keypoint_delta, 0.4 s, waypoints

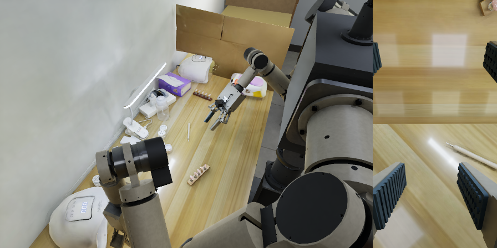R 98 694 679, -56 78 -27, -44 0 90, 43. L -143 657 240, 1 100 2, 37 -2 93, 76. Camera 786, 0 71 70, 100 0 0

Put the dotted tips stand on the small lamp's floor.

R518557419510435427470435409
